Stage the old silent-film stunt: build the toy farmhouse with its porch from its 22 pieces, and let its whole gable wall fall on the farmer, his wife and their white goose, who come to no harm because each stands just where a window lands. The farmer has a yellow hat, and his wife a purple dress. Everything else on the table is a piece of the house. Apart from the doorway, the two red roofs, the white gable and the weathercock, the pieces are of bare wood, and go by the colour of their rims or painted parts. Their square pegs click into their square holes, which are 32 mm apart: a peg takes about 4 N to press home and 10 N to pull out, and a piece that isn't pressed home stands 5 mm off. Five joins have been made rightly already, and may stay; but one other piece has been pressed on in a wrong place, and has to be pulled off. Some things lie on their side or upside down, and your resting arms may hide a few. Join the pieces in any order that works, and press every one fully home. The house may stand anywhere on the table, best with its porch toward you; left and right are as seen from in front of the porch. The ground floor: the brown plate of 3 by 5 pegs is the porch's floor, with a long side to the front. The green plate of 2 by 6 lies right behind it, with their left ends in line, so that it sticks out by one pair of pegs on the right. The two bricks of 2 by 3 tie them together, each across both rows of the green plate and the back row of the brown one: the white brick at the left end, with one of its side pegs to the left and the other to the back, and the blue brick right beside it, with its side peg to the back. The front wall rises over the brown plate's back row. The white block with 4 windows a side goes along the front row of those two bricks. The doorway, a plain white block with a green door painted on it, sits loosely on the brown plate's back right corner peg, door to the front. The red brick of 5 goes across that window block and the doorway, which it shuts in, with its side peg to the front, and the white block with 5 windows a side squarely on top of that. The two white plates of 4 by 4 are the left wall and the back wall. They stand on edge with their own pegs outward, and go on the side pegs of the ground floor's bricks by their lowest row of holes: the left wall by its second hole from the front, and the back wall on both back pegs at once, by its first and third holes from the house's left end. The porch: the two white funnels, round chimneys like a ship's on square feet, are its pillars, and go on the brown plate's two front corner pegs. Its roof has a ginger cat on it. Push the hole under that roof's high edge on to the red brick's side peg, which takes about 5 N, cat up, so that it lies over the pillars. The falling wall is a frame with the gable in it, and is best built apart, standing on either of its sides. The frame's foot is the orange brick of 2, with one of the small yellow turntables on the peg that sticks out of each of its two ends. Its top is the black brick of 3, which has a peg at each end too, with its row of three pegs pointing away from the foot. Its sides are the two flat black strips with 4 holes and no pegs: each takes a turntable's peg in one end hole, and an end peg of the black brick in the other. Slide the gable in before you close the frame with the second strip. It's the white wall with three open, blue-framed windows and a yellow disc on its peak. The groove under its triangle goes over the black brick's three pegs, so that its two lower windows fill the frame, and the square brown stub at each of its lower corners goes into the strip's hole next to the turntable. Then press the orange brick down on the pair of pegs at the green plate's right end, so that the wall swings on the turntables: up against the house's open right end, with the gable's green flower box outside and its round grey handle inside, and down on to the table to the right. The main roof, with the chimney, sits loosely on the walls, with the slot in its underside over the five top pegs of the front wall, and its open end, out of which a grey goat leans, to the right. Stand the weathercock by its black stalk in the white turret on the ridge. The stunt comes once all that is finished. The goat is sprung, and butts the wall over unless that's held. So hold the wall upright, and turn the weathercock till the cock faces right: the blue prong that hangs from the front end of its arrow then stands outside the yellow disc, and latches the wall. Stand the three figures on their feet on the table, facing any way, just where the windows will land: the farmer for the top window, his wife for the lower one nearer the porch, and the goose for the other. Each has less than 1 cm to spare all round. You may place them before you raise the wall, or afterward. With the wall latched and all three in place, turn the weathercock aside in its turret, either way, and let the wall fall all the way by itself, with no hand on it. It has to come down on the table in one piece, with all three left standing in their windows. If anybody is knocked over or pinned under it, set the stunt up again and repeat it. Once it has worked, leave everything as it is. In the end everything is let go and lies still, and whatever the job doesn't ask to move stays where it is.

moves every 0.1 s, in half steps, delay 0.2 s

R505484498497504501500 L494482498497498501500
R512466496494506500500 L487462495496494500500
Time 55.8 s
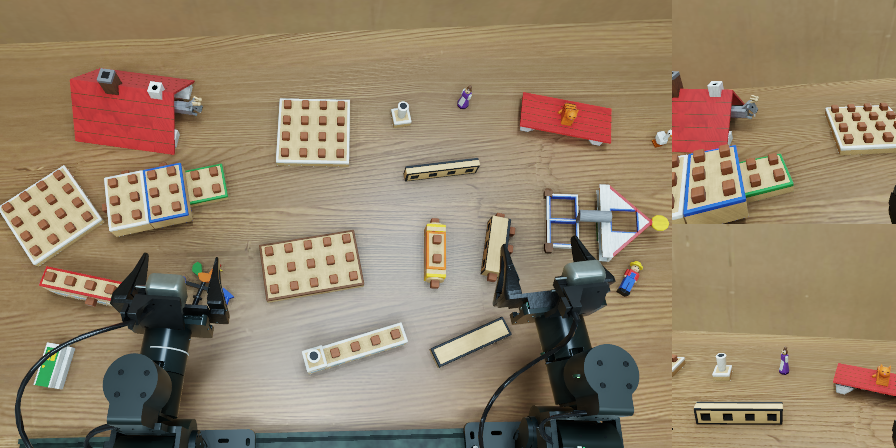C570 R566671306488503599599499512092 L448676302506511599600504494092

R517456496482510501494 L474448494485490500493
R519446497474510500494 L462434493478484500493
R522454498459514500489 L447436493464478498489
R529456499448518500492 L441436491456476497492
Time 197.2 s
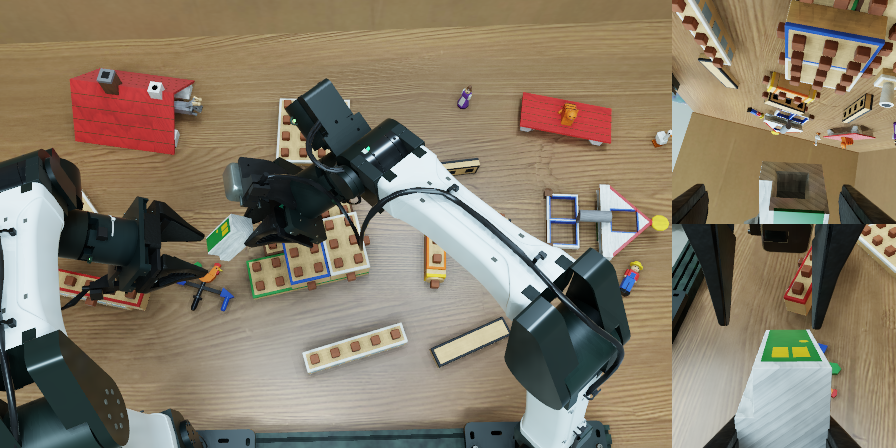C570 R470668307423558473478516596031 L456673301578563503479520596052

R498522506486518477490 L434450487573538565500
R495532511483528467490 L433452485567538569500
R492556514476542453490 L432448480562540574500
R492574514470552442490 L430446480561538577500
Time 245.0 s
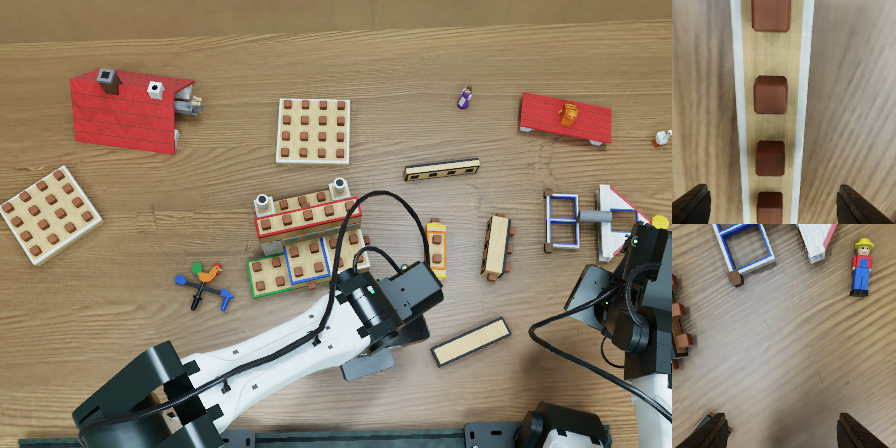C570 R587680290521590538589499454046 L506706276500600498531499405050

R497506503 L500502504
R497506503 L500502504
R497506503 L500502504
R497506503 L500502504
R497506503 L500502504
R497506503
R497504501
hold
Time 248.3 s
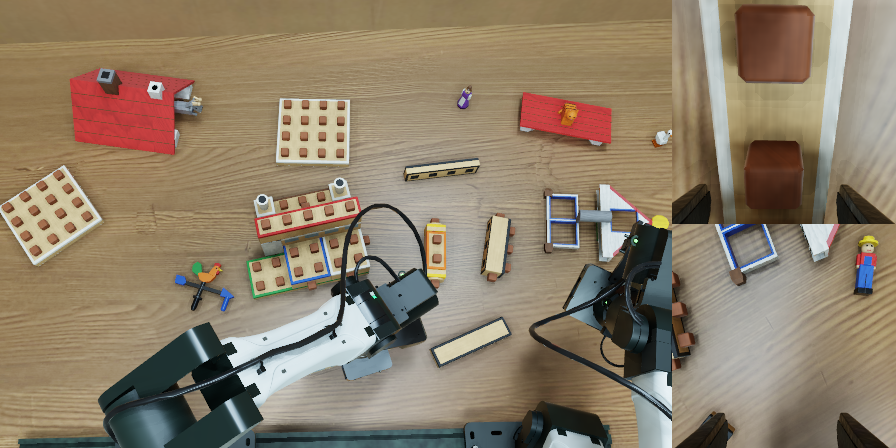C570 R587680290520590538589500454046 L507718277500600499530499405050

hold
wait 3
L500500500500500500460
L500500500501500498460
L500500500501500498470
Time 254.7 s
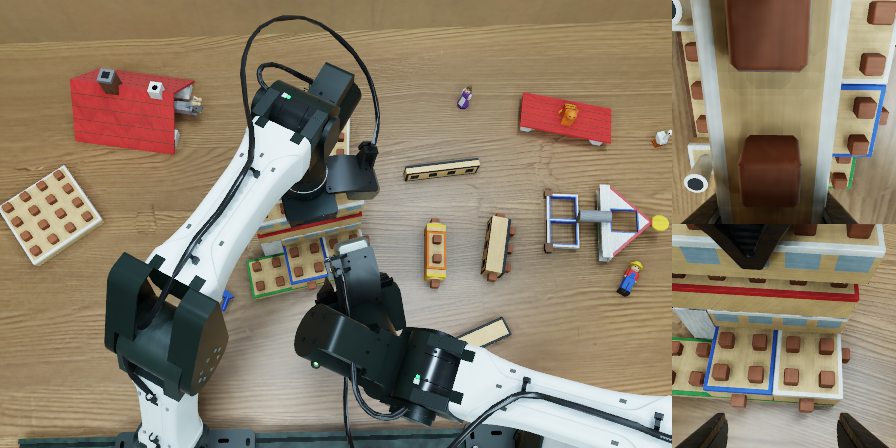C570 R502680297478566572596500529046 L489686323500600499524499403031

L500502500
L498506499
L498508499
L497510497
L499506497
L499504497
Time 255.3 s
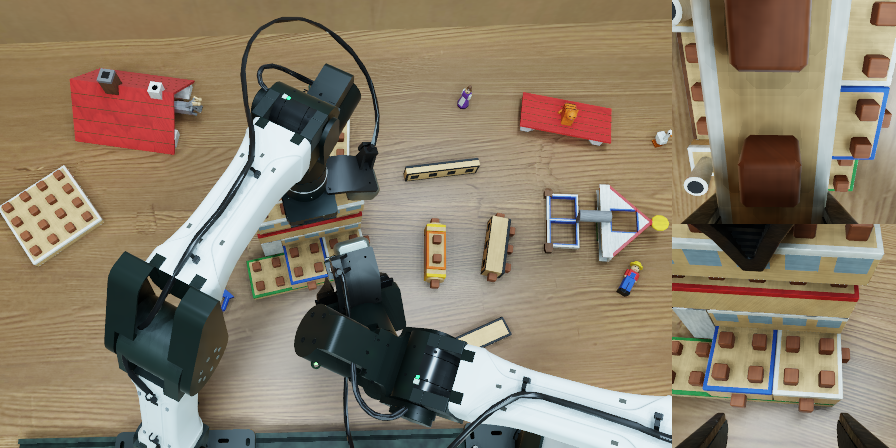C570 R502681297478566572596500529046 L489687323500600499524499403031

hold
hold
hold
hold
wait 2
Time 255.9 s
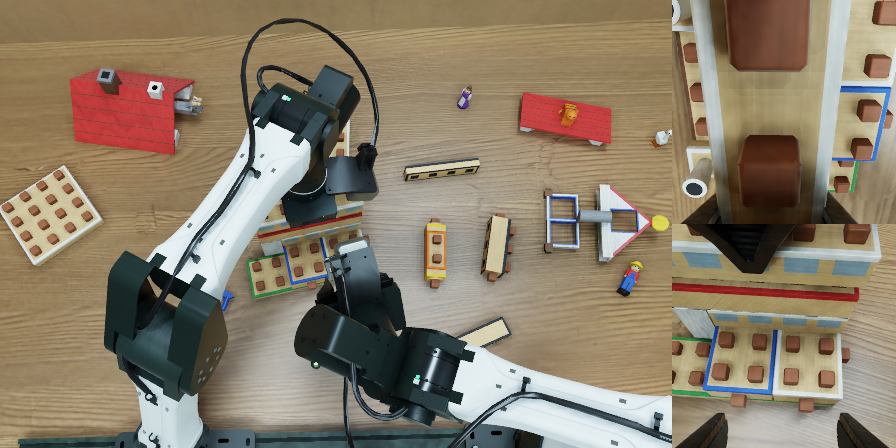C570 R502681297478566572596500529046 L488688323500600499524499403031

L500496500
L498496499
L500496500
L500494500
L500494500
L500494500
L500494500
L500496500
L500494500
L500494500
L500496500
L500494500
L500496500
L500496500
L500494500
L500496500
L500494500
L498498499
L499500497
hold
L499502497
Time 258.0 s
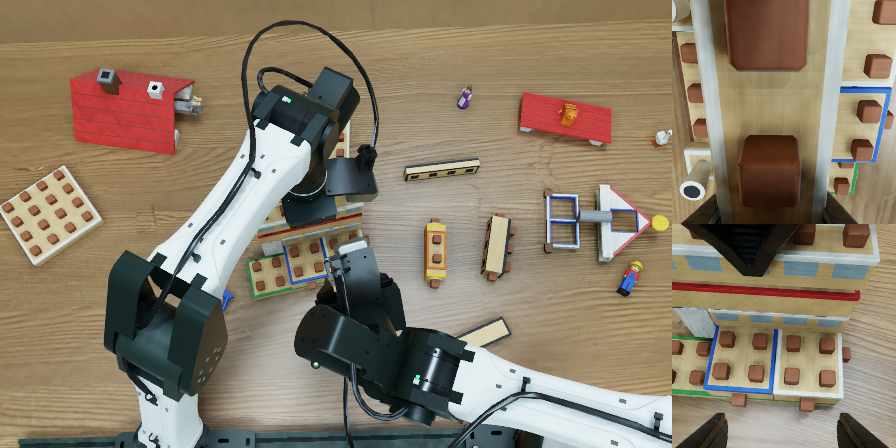C570 R502681297478566572596500529046 L488688323500600499524499403031

L500502500
hold
hold
hold
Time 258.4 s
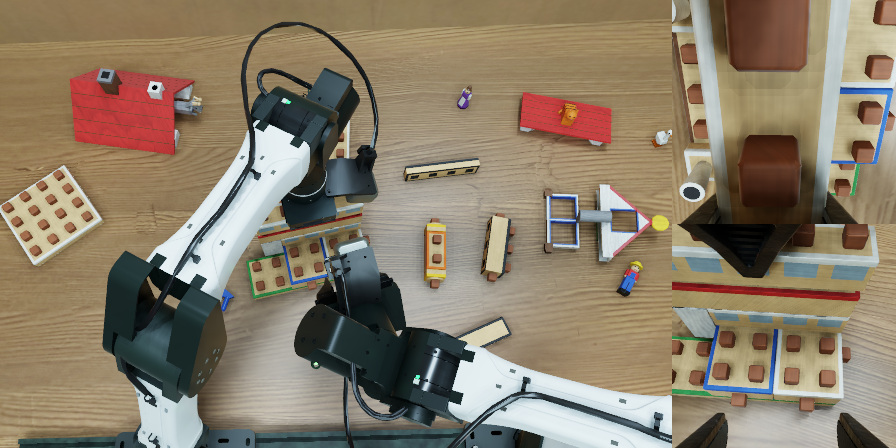C570 R502681297478566572596500529046 L488689323500600499524499403031

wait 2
L497516497497500503490
L497532492492500503490
L494542489489500506490
L492554484484500508490
L489564480478500510490
L487574475476500512490
L487574475476500512490
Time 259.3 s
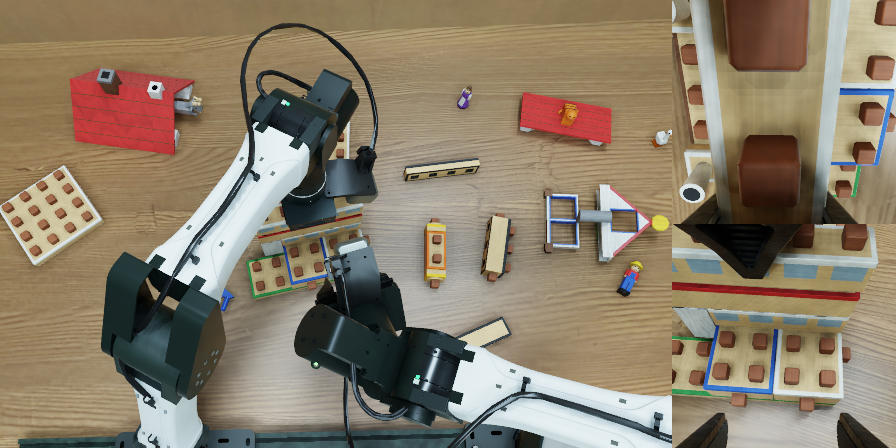C570 R502681297478566572596500529046 L488689323501600500523499403031

L486582472472500514490
L483588469470500515490
L482594466467500517490
L483594467467500517490
L482596466467500517490
L481602464464500518490
L479606461464500519490
L478612458462500519490
L478610458462500519490
L478610458462500519490
L478610458462500519490
L478610458462500519490
L478608458462500519490
L478608458462500519490
L478608458462500519490
L478608458462500519490
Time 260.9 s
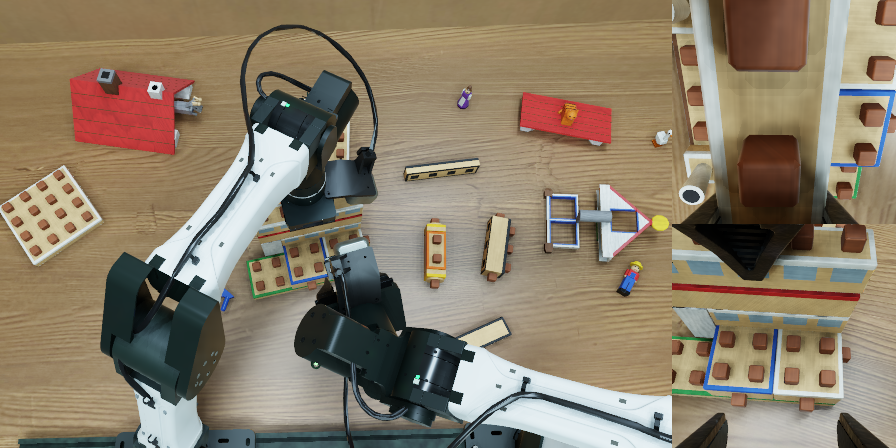C570 R502681297478566572596500529046 L488689323501600500523500403031

L478608458462500519490
L476616453461500521490
L475622451458500522490
L472626447456500523490
L473624445456500523490
L500500500500500500490
L500500500500500500490
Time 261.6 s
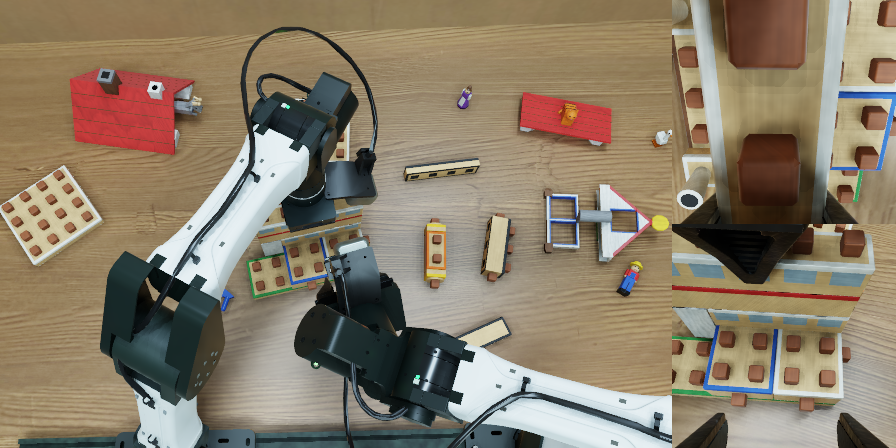C570 R502681297478566572596500529046 L488690323501600500523500403031

L498506495
L498506495
L498506495497500503516
L498506495497500503516
L498506495497500503514
L497506497
L498506495
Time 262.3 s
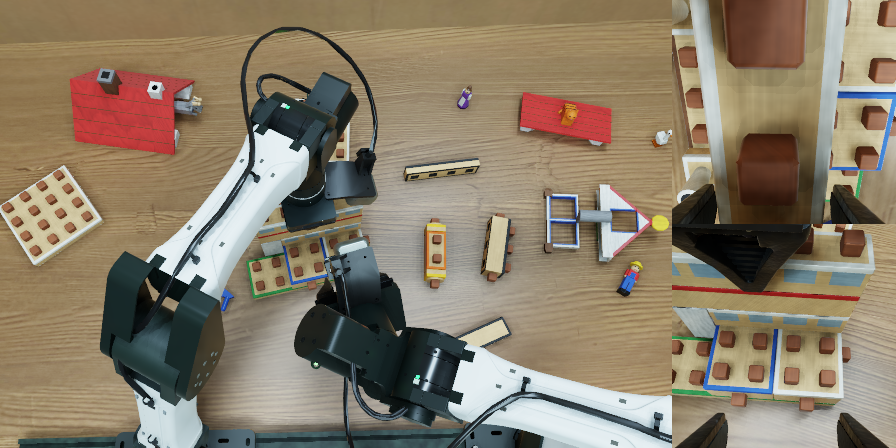C570 R502681297478566572596500529046 L488690323501600500523500403046

L499506497
L499506497
L499506497
L499506497
L499506497
L498506499
L498506499
L498506499
L500506500
L500506500
L498506499
L498506499
L498506499
L498506499
L500506500
L498506499
L498506499
L498506499
L498506499
L498506499
L498506499
L498506499
R499502502496498498500 L502488505500500500500
R500506504494496498500 L503470508503500499500
R500504504494496498500 L507450514506500496500
R500502506 L510434517509500495500
R500496506500502500500 L496408514514492493500
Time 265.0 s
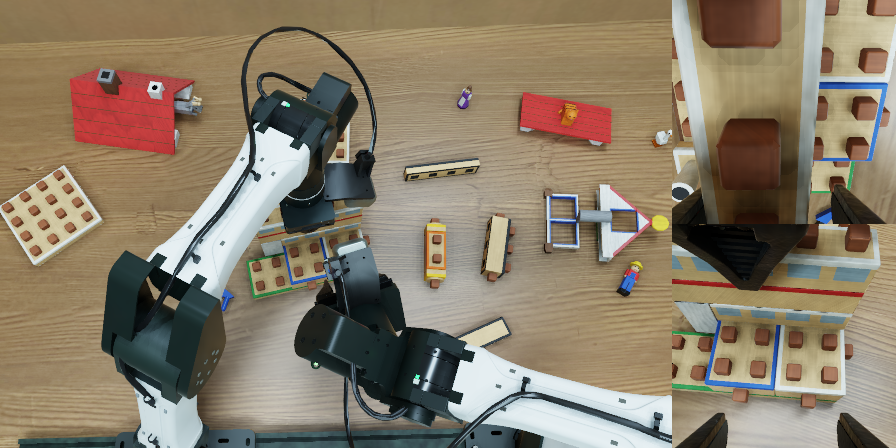C570 R502681296477567571595500531046 L488689321500600497523497403046

R500492504503504503500 L484386513517484490500
R500492504503506503500 L454404507515472491500
R503492508503506503500 L429422505515460491500
R498472521503506503500 L401440504519448491500
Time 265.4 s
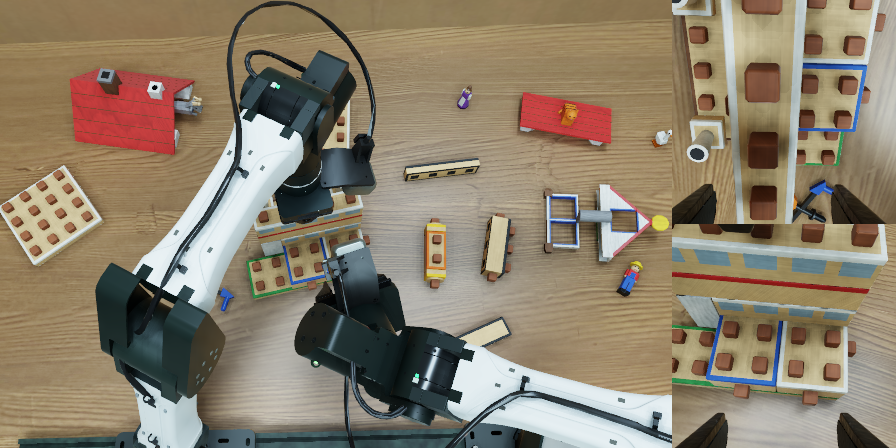C570 R502682296477568570595499532046 L486678321500600498527498404046

R491454531502506505500 L388448503522438488500
R490434550501510507500 L378458492524432488500
R493420564501512507500 L376466485524428488500
R497414581500516506500 L379474469522426490500
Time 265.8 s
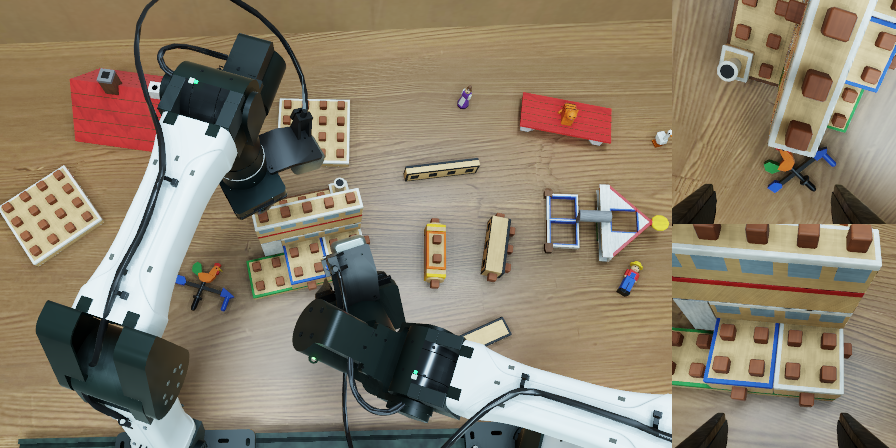C570 R502680297478568570595499530046 L469671322503600505552503415046

R499408591498518506500 L382478461522424490500
R488422601500518506500 L386484452524422488500
R480438604500516506500 L391488446526422489500
R462472606500512504505 L397494435526420489500
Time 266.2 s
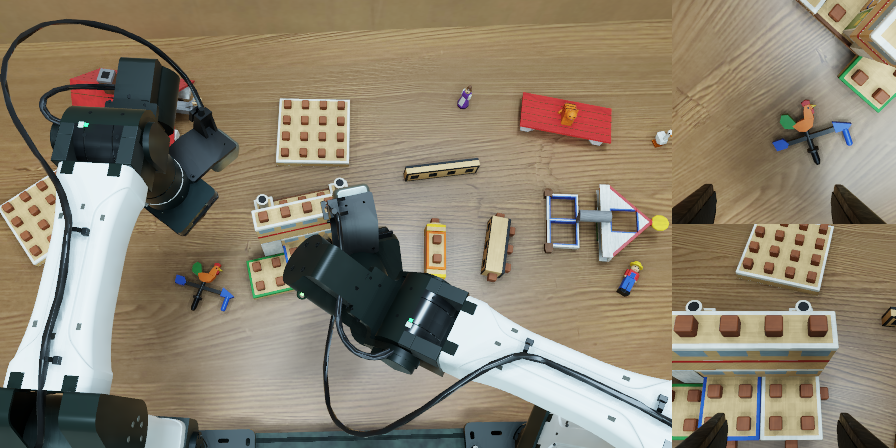C570 R502668310485569571598500520046 L447670316502599515582508443046

R448494608501510507505 L406500430526420489500
R441518610501508507506 L414508425526420489500
R440530612501508507500 L420512421528420490500
R447542610502508505506 L431516421529420493500
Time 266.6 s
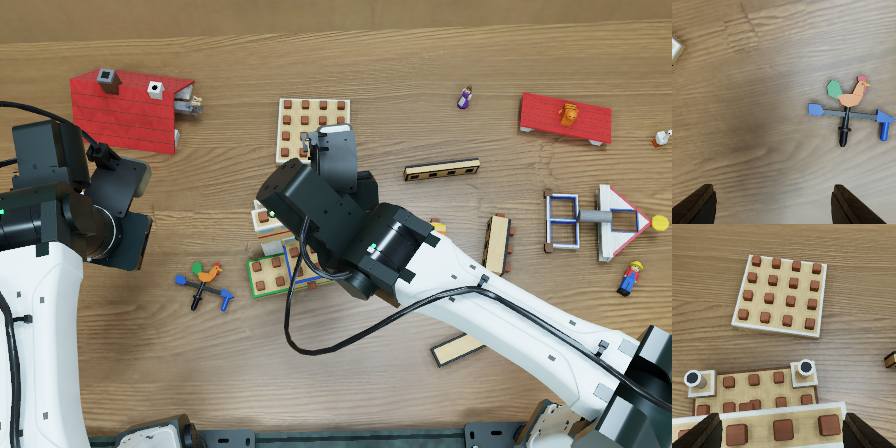C570 R495666327490570571599501513052 L428671304495596526598509485046

R450548609502508505500 L438518420529420493500
R459556609502508505505 L451516430526430494500
R463562608502508505500 L460516440526438496500
R473570606502510505505 L474508463521456496500
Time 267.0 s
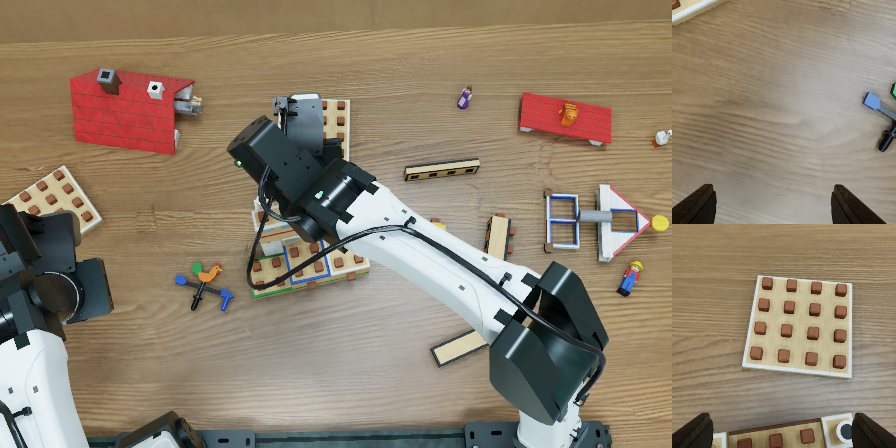C570 R487675341493570571600501509058 L417676291485593532596507525046

R478574604502510505500 L484504476519468497500
R486572596502508505500 L492506494510484498500
R490568591503506503500 L495512502502496494500
R495552578503504503500 L495506507
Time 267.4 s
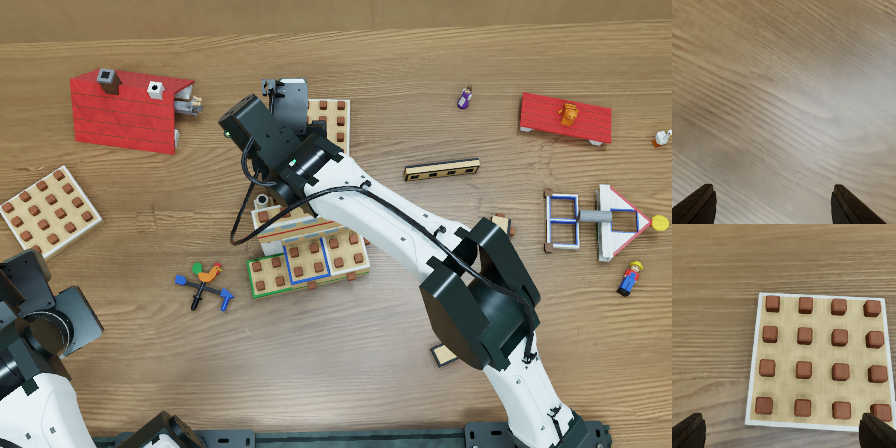C570 R481690357496571571600502504064 L411679282476591534585503552046

R496538566505504504500 L496500509
R500514548504502506500 L499494508506502500500
R498500536506502507500 L499492508506502502500
R501504518503504503500 L499492508506502502500
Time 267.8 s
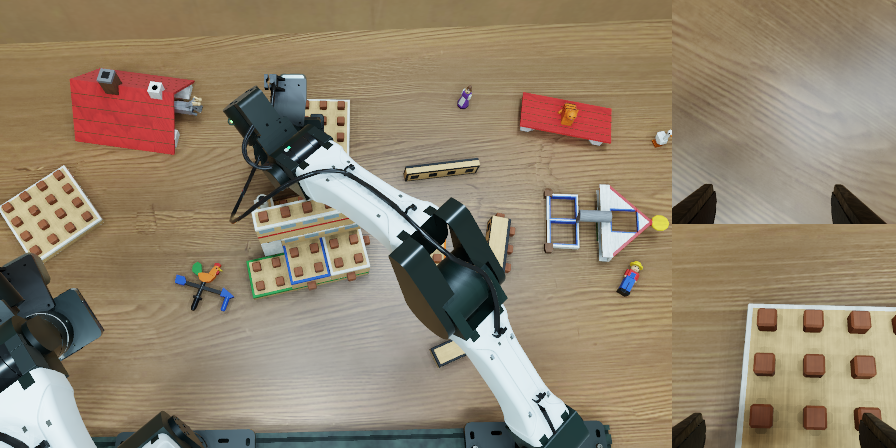C570 R480704368499572570600501501064 L411682281478592531584501555046

R503516503503506499500 L499492508506502502500
R506516502 L499492508506502502500
R508514506501506498500 L497492507506502502500
R508514506 L497492507506502502500
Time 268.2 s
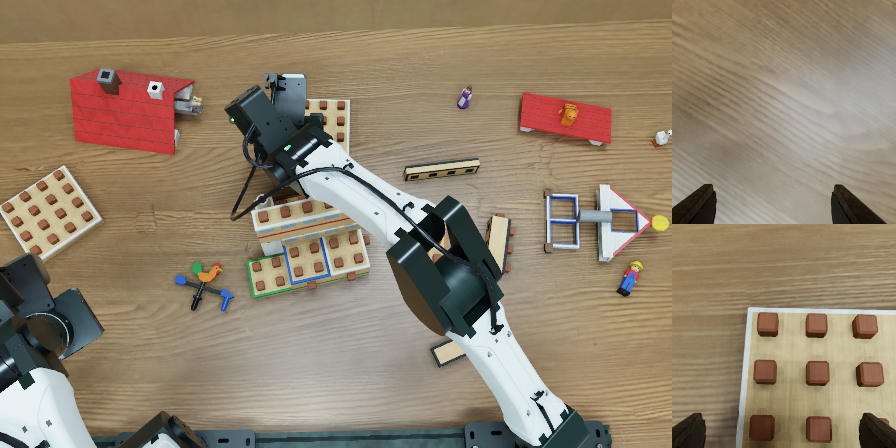C570 R480705369499571570600502500064 L411682281478592531584501555046

R508514506 L499492508506502502500
R508514506 L499492508506502502500
R508514506 L500492506506502502500
R508514506 L500494506506502502500
R507514505 L500494506506502502500
R507510505 L500494506
R504504506 L500494506
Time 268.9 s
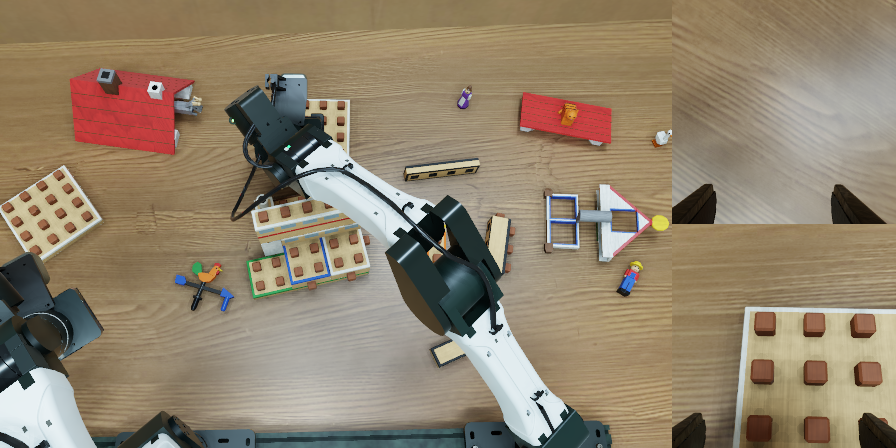C570 R481705369499571570600501500064 L410681281478592532584501555046

R504498506 L500494506
R504498506 L500494504
R504498506 L500494504
R504498506 L500494504
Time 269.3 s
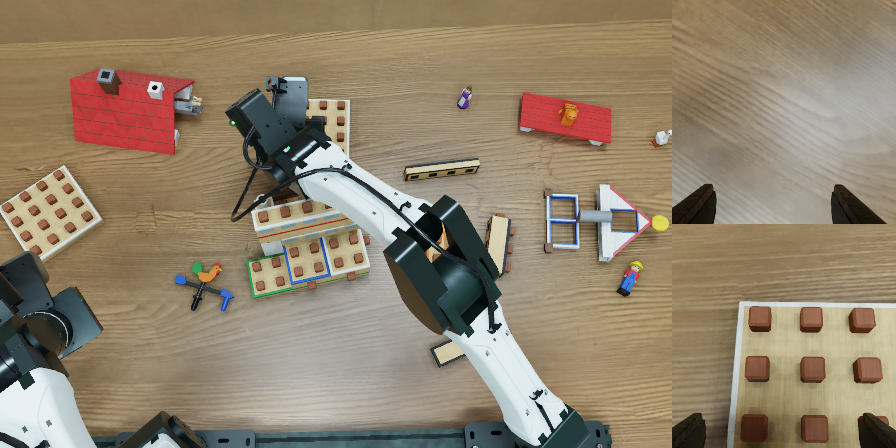C570 R481707369500572570600500499064 L410681282478592532584501555046

R502498505 L501494503
R504498506 L500494504
R502498505 L501496503
R502498505 L501496503
R502498505 L501496503
R502498505 L501496503
R502498505 L501496503
R502498505 L501496503
R500496504 L501496503
R498496504
R498496504
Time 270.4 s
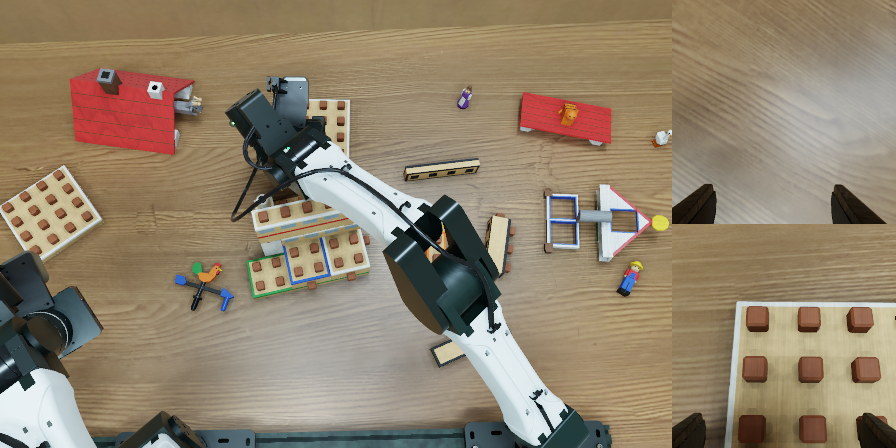C570 R481707369501572570600500498064 L410681282477592533584501555046

R498494504
R497494503
R497494503
R497494503 L501502503503500499500
R498492504 L501504503
R498492504 L502504501
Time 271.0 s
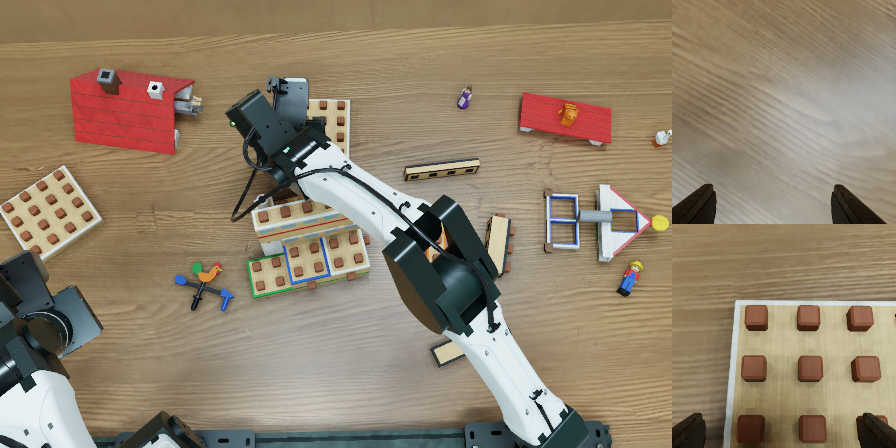C570 R481707369501572570600500498064 L410681282477591534584501554046

R497492503
R497492503
R497492503
R498492504
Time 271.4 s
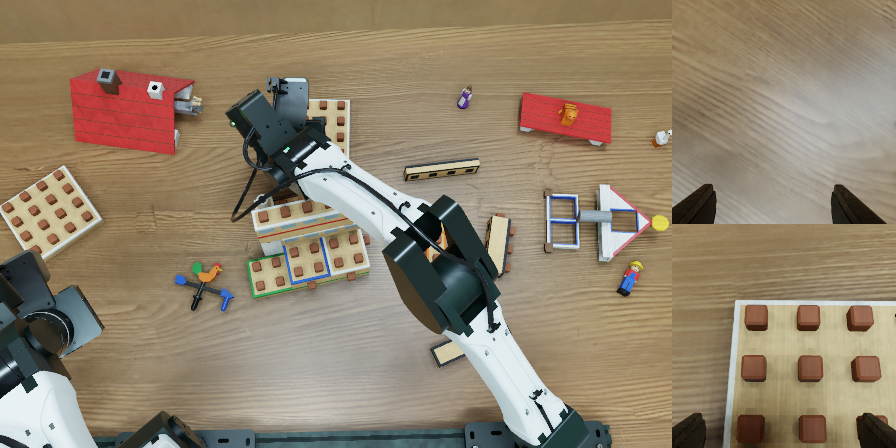C570 R481707369501572570600500498064 L411681282478591535584500554046

R498492504
R497492503
R497492503
R497492503
R497492503
R497492503
R498492504
R498492504
R497492503
R497494501
R497494503
R499494502
R499494502
R499494502
R499494502
R499494502
R499494502
R497494501
R497494501
R499494502
R499494502
R498486516503498503500
R496476531506496507500
R496490540504496506500
R505514541
R506540533494494498500
R505550524492494494500
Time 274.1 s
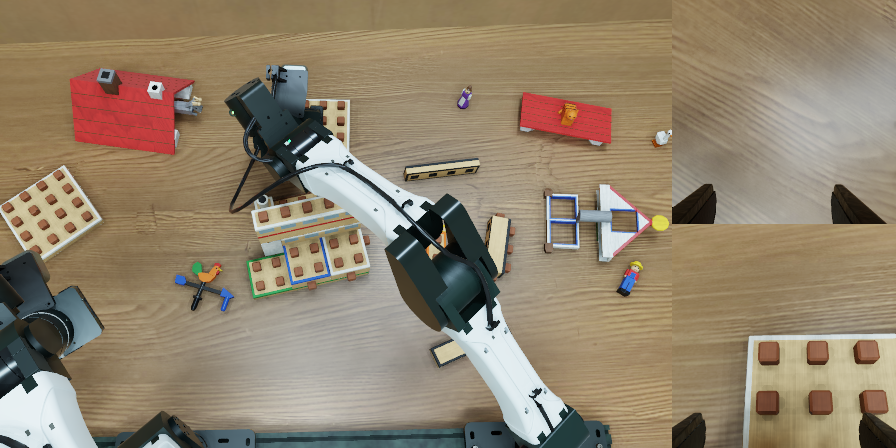C570 R480703374499568573600505497064 L411681282478591535584500554046

R502540516493494495500
R499524513494492498500
R500516511496494498500
R500514506496494498500
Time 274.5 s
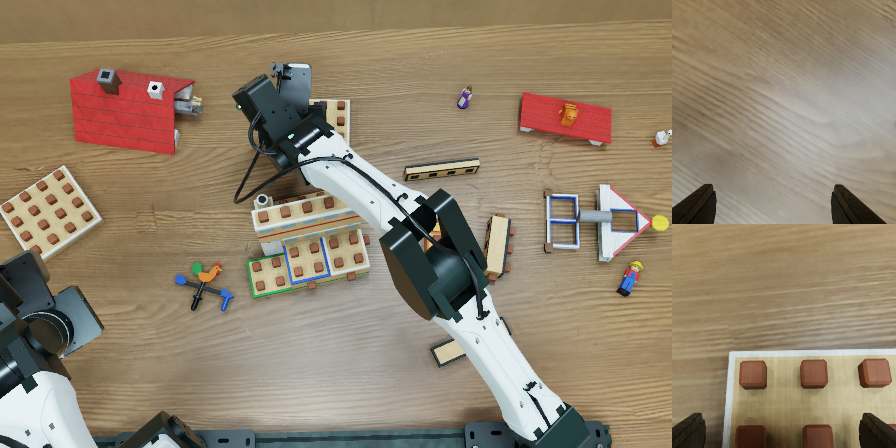C570 R481710378500569572600503497064 L411681282478591535584500554046

R501518498494496498500
R499522491495496496500
R498522488495498496500
R499524487495498496500
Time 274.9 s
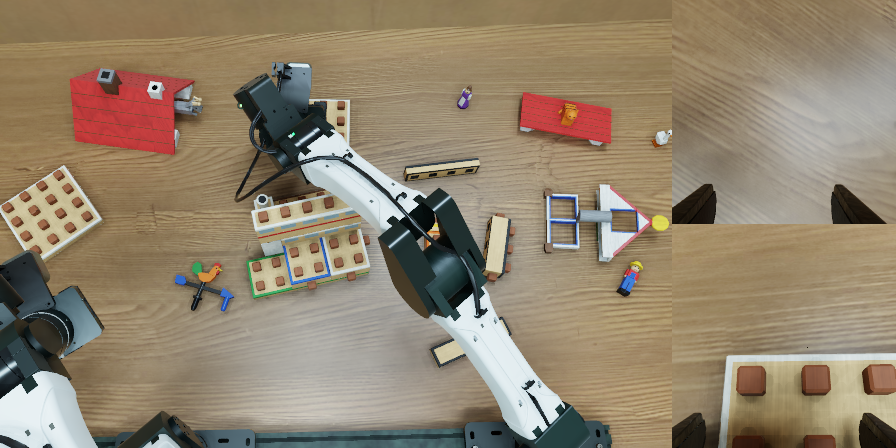C570 R481711379500569572600503497064 L411681282478591535584500554046

R501524487495498496500
R503524488495498496500
R503524488495498496500
R503526488493498495500
R505524489493498495500
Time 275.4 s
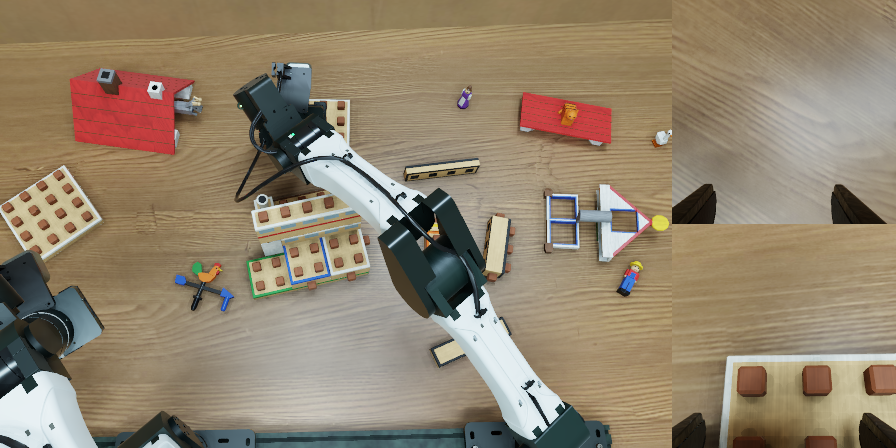C570 R481711380500569572600503497064 L411681282478591535584500554046

R503524488495498496500
R503522488495498496500
R503524488495498496500
R505524489493498495500
R505524487493498495500
R503522488493498495500
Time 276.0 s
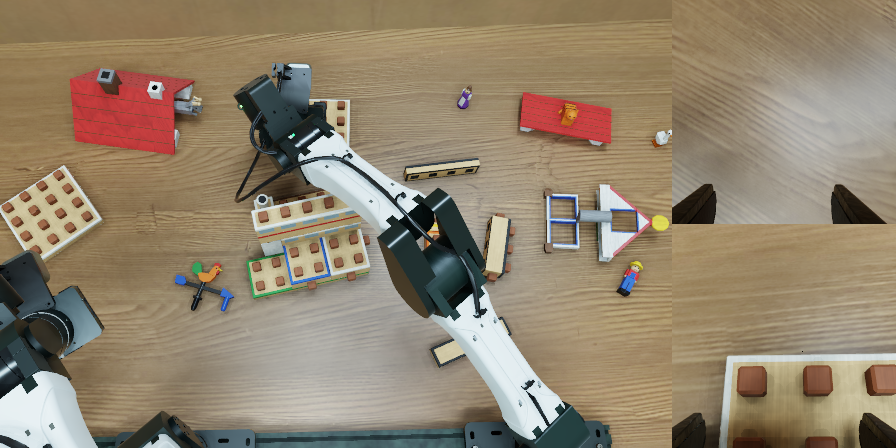C570 R481711380500569572600503497064 L411681282478591535584500554046

R505524489493498495500
R505522489493498495500
R503522488493498495500
R503522488493498495500
R503522488493498495500
R503522488495498496500
R503520488495498496500
R503520488495498496500
R502518490495498496500
R502518490495498496500
R502518490495498496500
R502518490495498496500
R502518490495500496500
R502518490
R501514492
R500506496
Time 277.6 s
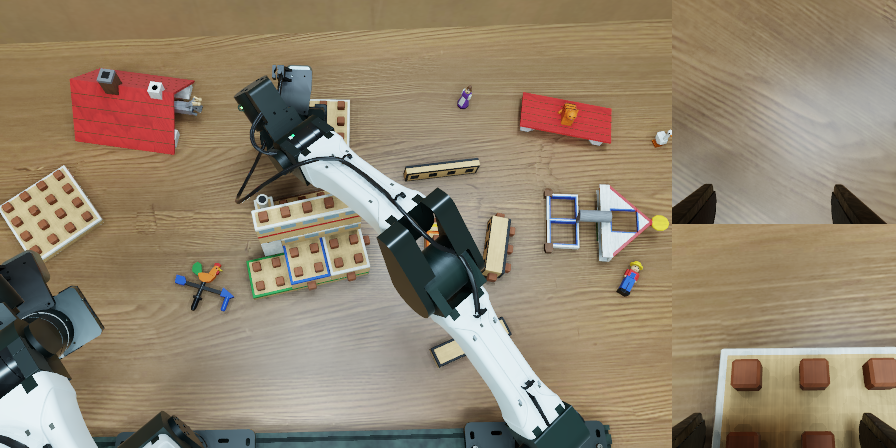C570 R482713379501570571600502497064 L411681282478591535584500554046

R498502495
R498502495
R498502495
R498502495
R498502495
R498502495
R498502495
R498502495
R498502495
R498502495
R498502495
R498502495
R498502495
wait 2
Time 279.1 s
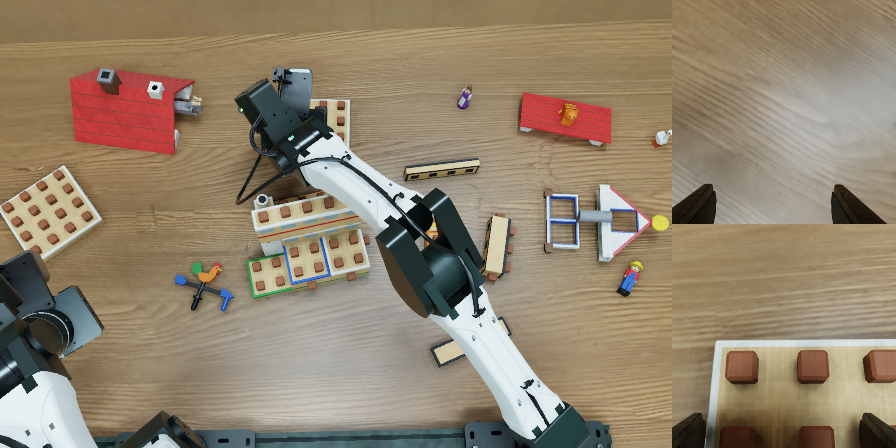C570 R482714378501571571600501497064 L411681282478591535584500554046

hold
hold
hold
R501496503500500500460
R501496503500498500460
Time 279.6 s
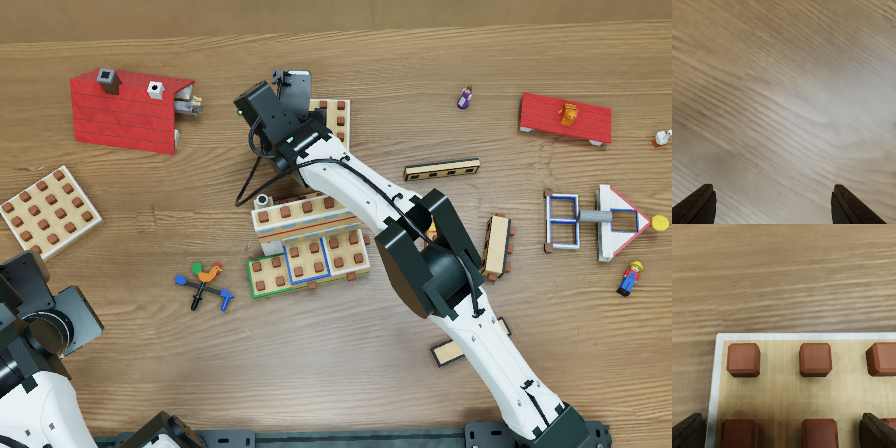C570 R482715378501571570600501497064 L411681282478591535584500554046

R501496503502500501460
R499496502502498501460
R501496503502498501460
R501496503
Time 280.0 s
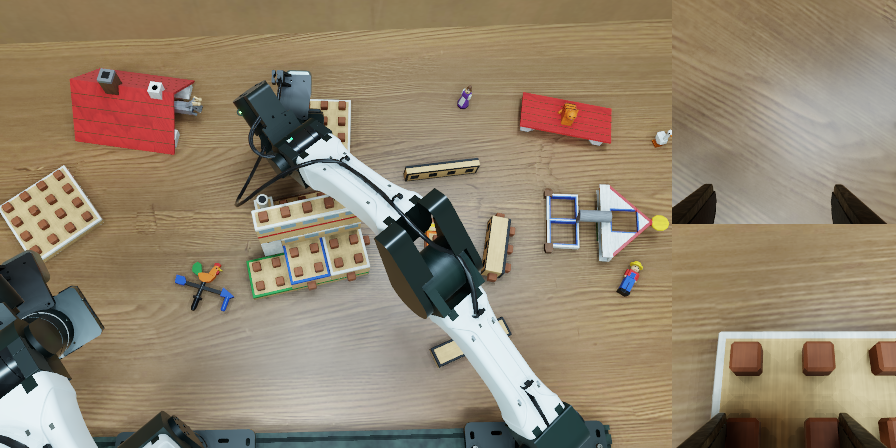C570 R482715378502571570600501497045 L411681282478591535584500554046

hold
R501496503
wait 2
R501496503
hold
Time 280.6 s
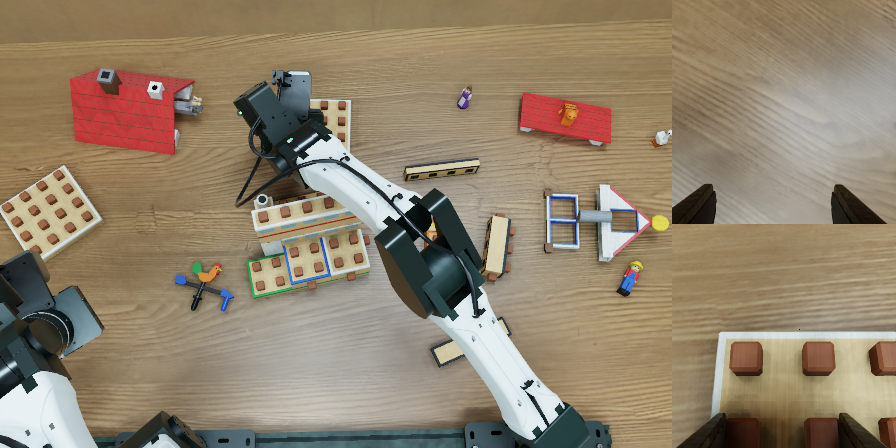C570 R482715378502571570600501497046 L411681282478591535584500554046

hold
R489450506503496508490
R481402509507494514490
R499384513504498517490
R515366515502502520490
R528338512499506528490 L505484513502508501500
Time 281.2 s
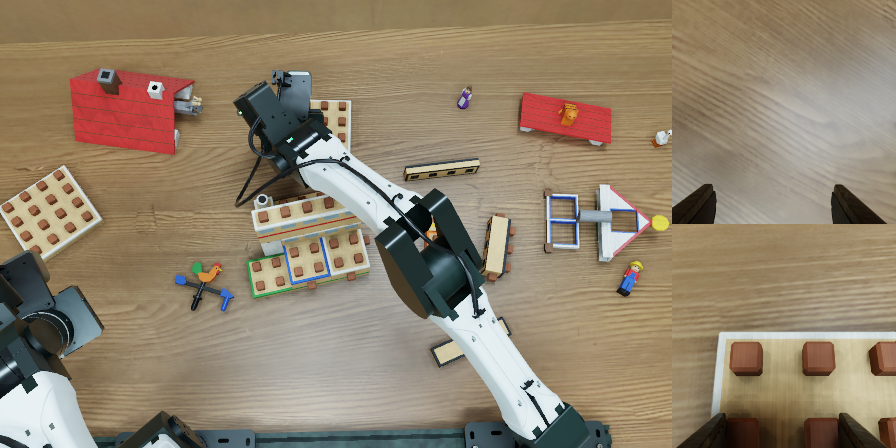C570 R482715377502572569600500497046 L411681282478591535584500554046

R537312509498510536490 L512468524503516503500
R549290503497514544490 L522460542501530503496
R552282494495516548490 L531458556498542504500
R552292479493516549490 L546462571495558502492
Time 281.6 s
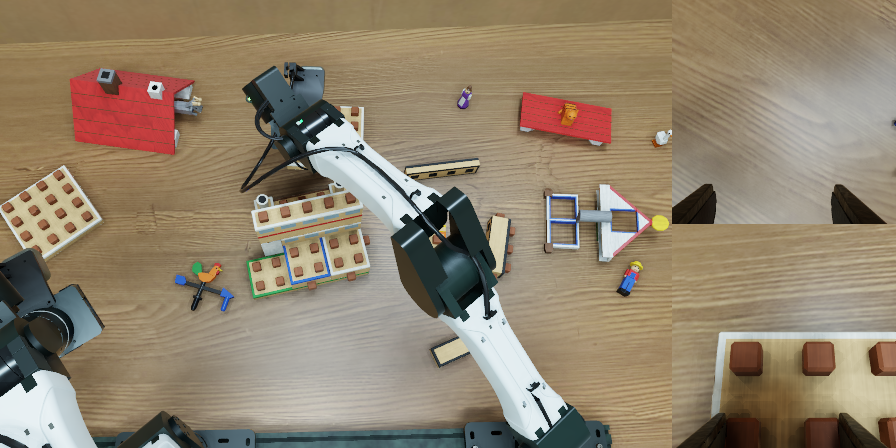C570 R489707372503581558600501494046 L411680284478591536586500552045

R553308468490518550490 L559460581492570503494
R553350451482520549490 L571458588494578504492
R554384443474522546490 L579460591494582504494
R552412437469526548490 L589464587494584504491
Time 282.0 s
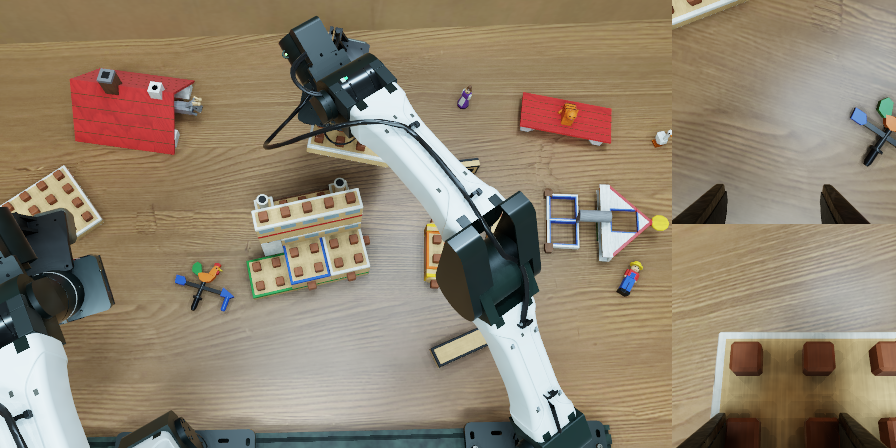C570 R500687366497588547598513482046 L418675295489592537597502525036

R549434436464530550490 L597468584494584504494
R542454435460536555490 L607472575496584505492
R538462436456540558490 L611476570497582503494
R532460433454544559490 L617482562497582503492
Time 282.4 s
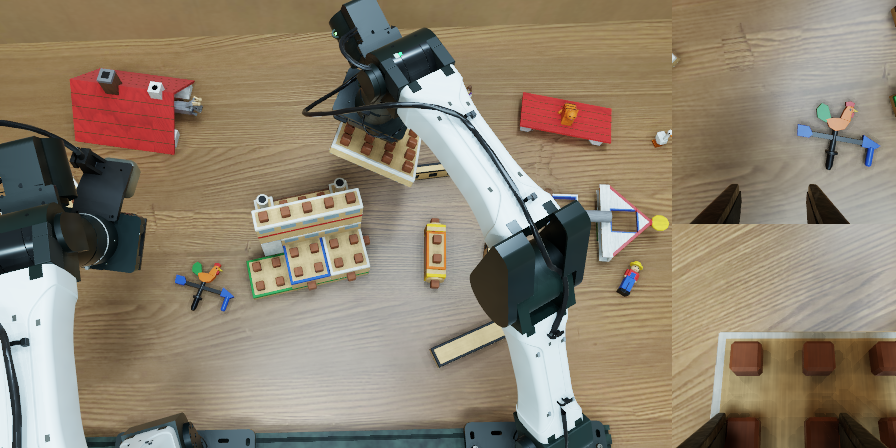C570 R511681355488595528590522463046 L432670309503594534598503483025

R527454431454544559490 L621484557497580503495
R518446432454546559490 L626488546497580501492
R513440432454548559490 L629492539499578502494
R508434434454550559490 L632496527500576500494
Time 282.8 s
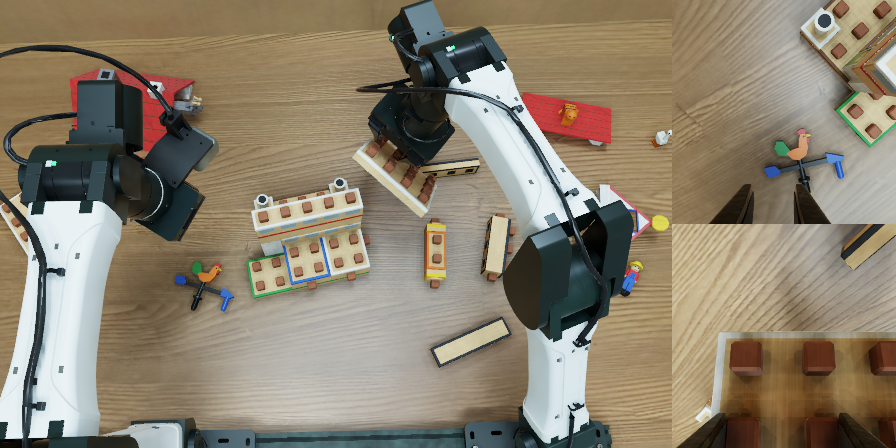C570 R520684345473596505573524436046 L451669319514595526583503444015

R507430436454550559490 L635498520498576499500
R502430442457548556490 L630504511498572499500
R499434450458546554490 L625510507498568499500
R494456467467540549490 L607516504498558499500
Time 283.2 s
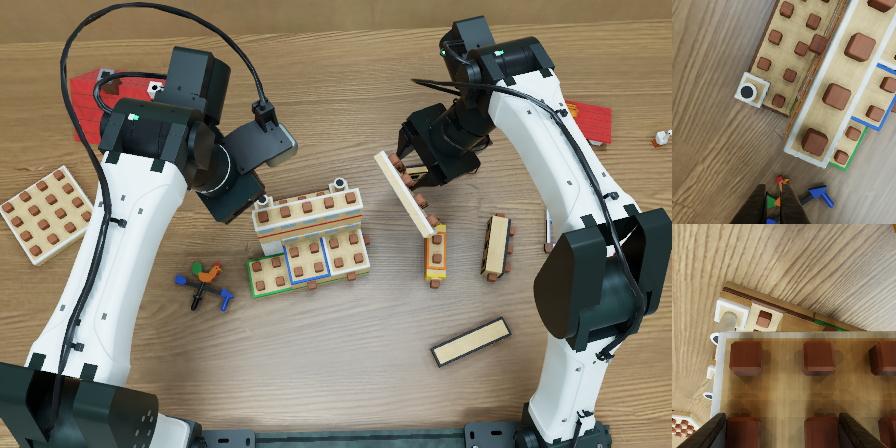C570 R525682334453588489548515413046 L471669323521596518555503417006

R492478482475534544490 L593518506502548496500
R489502495486524533490 L560522501501532498494
R487512501491516527490 L538522498499522497494
R487520505493510521490 L525524493496516498500
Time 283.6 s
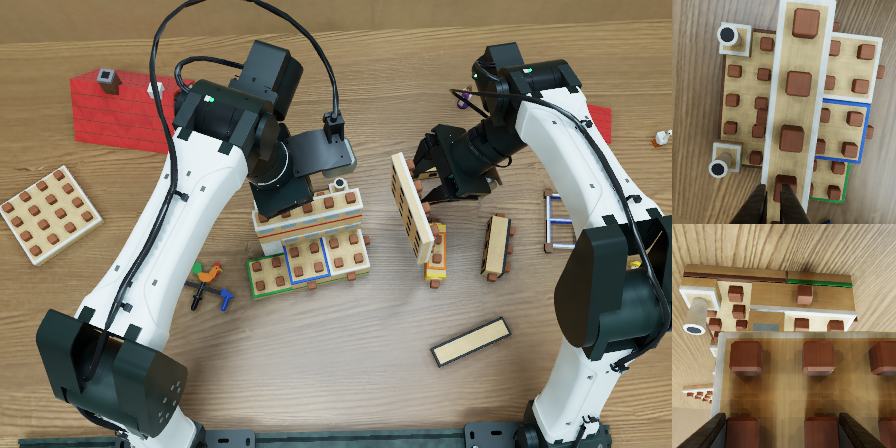C570 R527685328438576484528502404046 L487672324524596510531502405003

R491532507492508518490 L518534488491514501500
R483554504494506515490 L519534486491512501500
R474574496495502513490 L517530490492510499500
R468562489495502513490 L510522496494506500500
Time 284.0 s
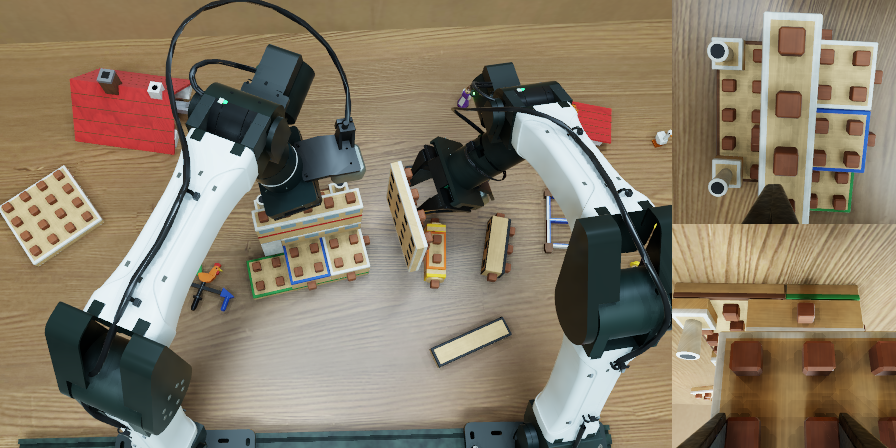C570 R526693328434573484524500403046 L489675324525596509526502403000

R463544485495502513490 L504518500494504500500
R461504490500502511490 L504516500494504498500
R464474498505502509490 L507516499494504498500
R470466505507502509490 L510514498494504498500
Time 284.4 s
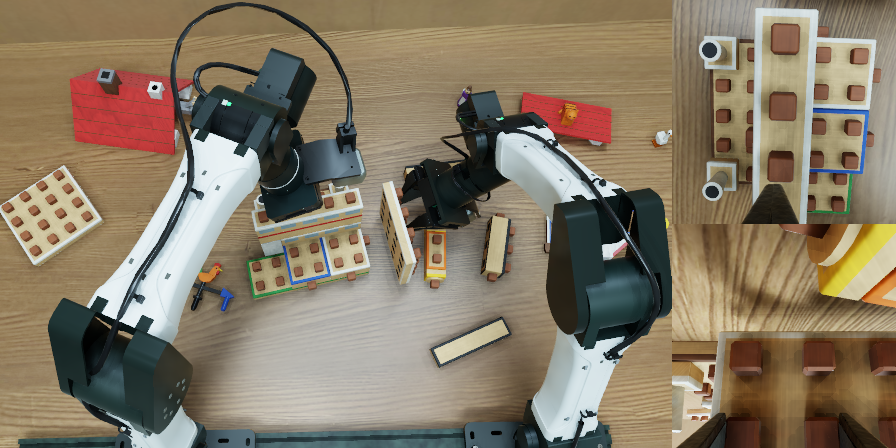C570 R524706326434573484523500403046 L489676323525597508525501403000

R477462508507502509490 L510514498496504498500
R485476505503502508490 L510514498496504498500
R488490504499502508490 L508514497494504500500
R488490504499500508490 L508512497494504500500
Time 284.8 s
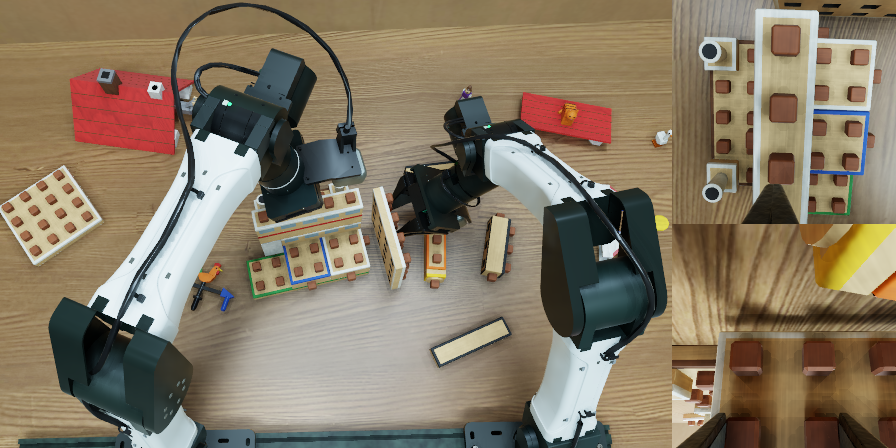C570 R521707325434573483523499403046 L489676323525597508525501403000

R487488505501500509490 L508510497496504498500
R487488505501500509490 L508510497496504498500
R487488505501500509490 L508510497496504498500
R487488505501500509490 L508510497496504498500
R487488505501500509490 L508510497496504500500
R490488504501500509490 L508510497496504500500
R490488504500500506490 L508510497496504498500
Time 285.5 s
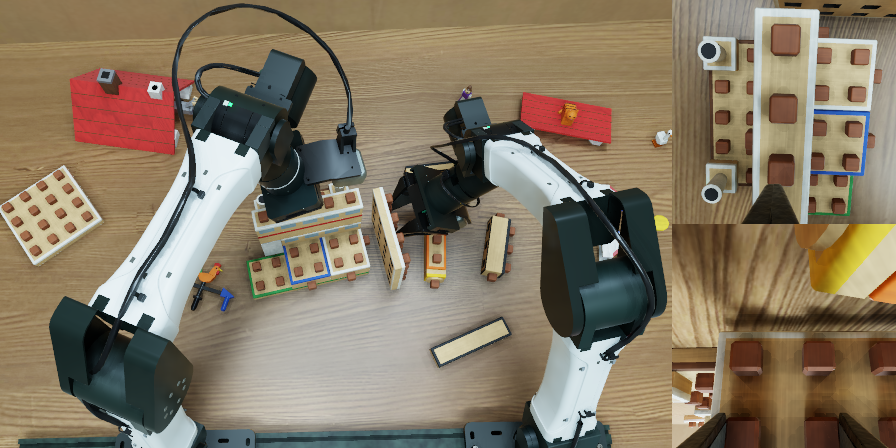C570 R521708325434573483523498403046 L489677323525597508525501403000

R491490505 L508510497496504498500
R493490506 L508510497496504498500
R493490506 L508510497496504498500
R495488507 L508510497496504500500
